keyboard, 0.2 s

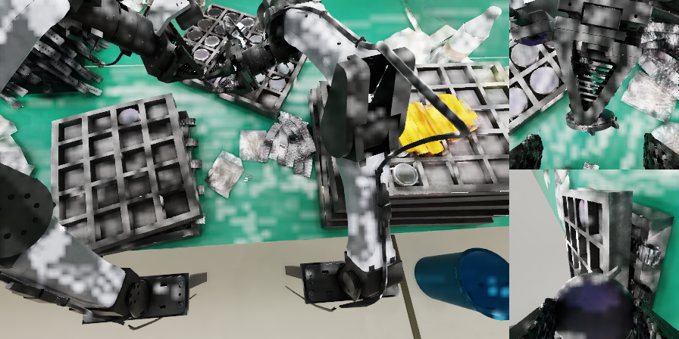R -80 403 387, -89 39 -23, 39 92 6, 48. L -114 329 366, 60 74 30, 45 0 -89, 63. Camera 547, 3 92 39, 100 -3 0

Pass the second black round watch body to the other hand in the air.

R> r5 s1 j1 x5 L> s1
